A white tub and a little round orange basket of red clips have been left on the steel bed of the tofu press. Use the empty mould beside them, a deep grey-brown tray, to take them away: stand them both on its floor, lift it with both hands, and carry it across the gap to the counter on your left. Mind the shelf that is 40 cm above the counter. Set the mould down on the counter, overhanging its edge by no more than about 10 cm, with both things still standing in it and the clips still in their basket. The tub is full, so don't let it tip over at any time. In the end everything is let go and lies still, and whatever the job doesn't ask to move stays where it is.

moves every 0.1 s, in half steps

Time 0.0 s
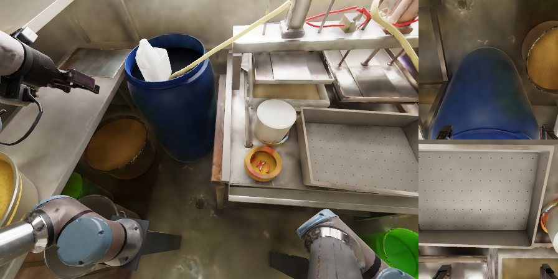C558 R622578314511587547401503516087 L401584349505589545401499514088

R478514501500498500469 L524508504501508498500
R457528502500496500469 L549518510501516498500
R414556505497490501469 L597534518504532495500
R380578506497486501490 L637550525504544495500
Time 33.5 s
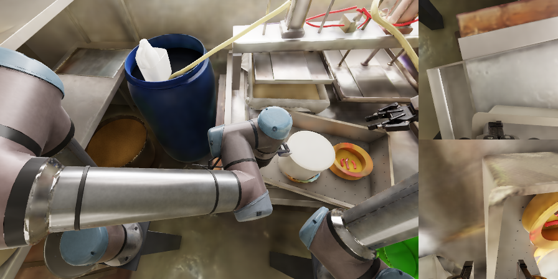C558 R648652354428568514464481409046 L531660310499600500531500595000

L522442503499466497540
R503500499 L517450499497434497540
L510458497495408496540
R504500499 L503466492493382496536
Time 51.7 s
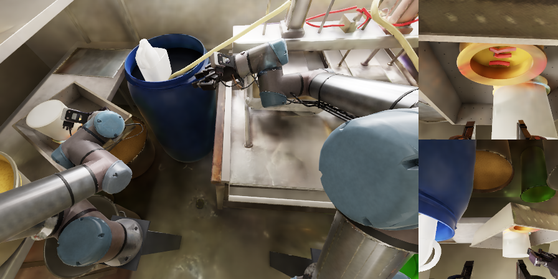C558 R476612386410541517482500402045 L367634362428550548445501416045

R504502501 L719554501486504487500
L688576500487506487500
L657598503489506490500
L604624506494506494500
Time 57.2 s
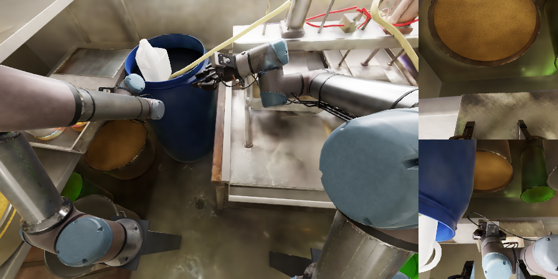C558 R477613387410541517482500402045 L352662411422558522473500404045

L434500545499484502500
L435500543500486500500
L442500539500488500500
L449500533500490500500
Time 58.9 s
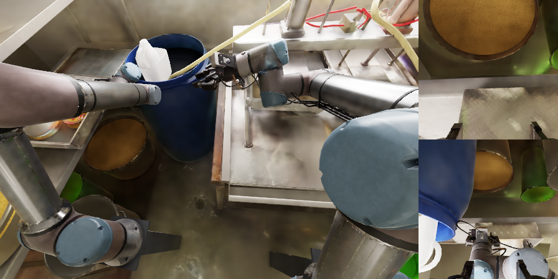C558 R477613387410541517482500402045 L348655417420558515481499402077

L582346439500500500518
L569328426
L559318419
L549320417
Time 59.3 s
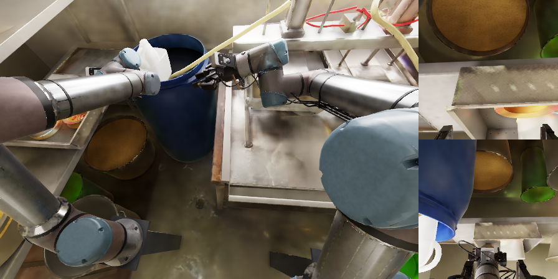C558 R477613387410541517482500402045 L357636409420558515481499402088

L545324418
L536348432
L530372443
L519414462
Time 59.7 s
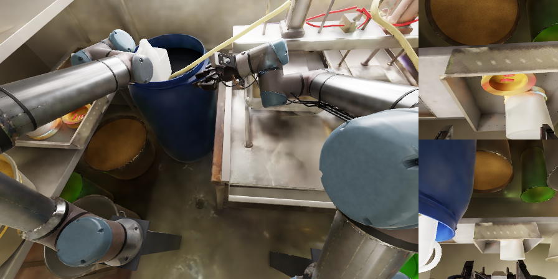C558 R477613387410541517482500402045 L362617400420558515481499402088

L512446477
L506470487
L502484494
L501492498
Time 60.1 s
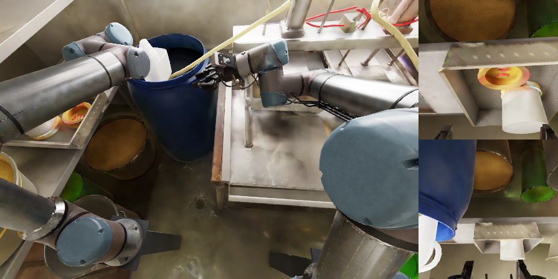C558 R477613387410541517482500402045 L363612398420558515481499402088

L500496500
hold
hold
hold
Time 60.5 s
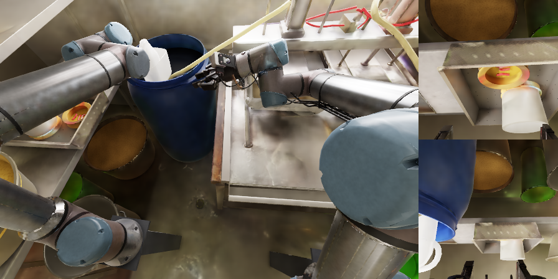C558 R477613387410541517482500402045 L363612398420558515481499402088

hold
hold
hold
hold
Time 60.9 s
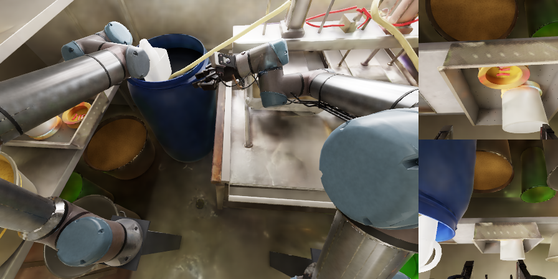C558 R477613387410541517482500402045 L363612398420558515481499402088

hold
hold
hold
hold
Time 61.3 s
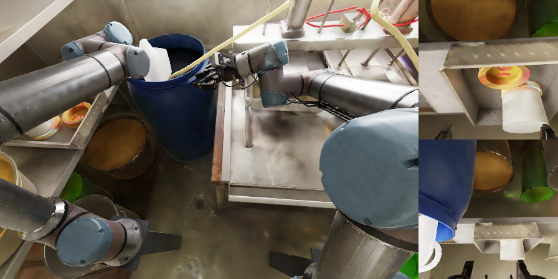C558 R477613387410541517482500402045 L363612398420558515481500402088

hold
hold
hold
hold
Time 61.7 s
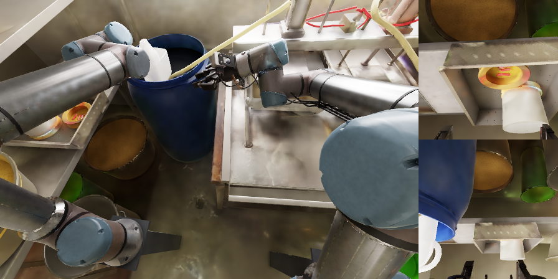C558 R477613387410541517482500402045 L363612398420558515481499402088

done
